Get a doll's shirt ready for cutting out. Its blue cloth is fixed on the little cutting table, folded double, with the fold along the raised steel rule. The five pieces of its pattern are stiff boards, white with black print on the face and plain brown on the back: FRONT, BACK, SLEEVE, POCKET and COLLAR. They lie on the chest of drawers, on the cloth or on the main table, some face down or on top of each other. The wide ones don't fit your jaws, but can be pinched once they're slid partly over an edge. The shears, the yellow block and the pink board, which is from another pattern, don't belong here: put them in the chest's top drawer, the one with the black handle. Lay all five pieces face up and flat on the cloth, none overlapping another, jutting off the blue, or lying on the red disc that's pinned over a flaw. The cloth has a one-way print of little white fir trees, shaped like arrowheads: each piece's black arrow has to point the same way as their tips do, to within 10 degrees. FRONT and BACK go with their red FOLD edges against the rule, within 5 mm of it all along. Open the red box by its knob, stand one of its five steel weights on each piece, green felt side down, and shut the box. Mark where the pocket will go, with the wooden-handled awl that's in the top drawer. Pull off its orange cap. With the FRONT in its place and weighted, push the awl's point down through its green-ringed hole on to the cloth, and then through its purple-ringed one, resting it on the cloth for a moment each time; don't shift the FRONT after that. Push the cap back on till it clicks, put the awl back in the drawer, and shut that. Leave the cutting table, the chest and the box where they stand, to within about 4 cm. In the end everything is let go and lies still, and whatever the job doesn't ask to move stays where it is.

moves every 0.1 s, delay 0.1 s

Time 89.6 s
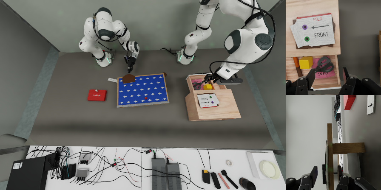C570 R450731401478501403502600501044e422625439 L618666333500600500400500500059e616591453

R501495498
R501496499
R501497499
R501497500
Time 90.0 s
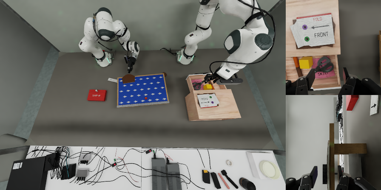C570 R450730401477500403500600500044e423625439 L618666333500600500400500500059e616591453

R500498500
R500498500
hold
hold
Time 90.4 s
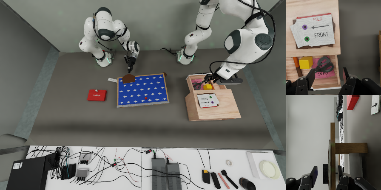C570 R451729401477500403500600500044e422625440 L618666333500600500400500500059e616591453

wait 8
R499501495
R499501489
R499501482
R499501476
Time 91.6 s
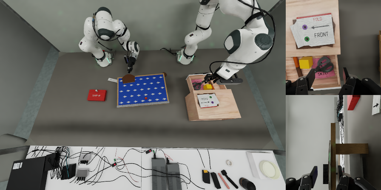C570 R450729399477499403500600499044e422624440 L618666333500600500400500500059e616591453

R498501473
R497502471
R497502475
R498502479
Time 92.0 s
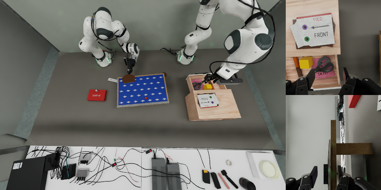C570 R450729393477499403500600499044e421623438 L618666333500600500400500500059e616591453

R499502487
R500502493
R500502496501500500460
R500502497501499500460
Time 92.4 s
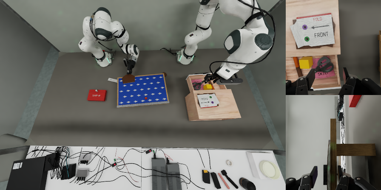C570 R449729389477499403500600499043e420623437 L618666333500600500400500500059e616591453

R500502497501500500460
R500502498501500500477
R500501499501500500494
R500501500501500500494
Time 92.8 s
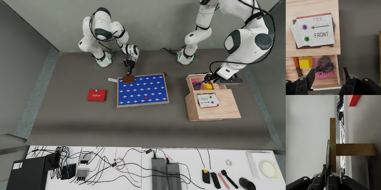C570 R450729388478499403500600499006e419623436 L618666333500600500400500500059e616591453

R500501501501500500494
hold
hold
hold
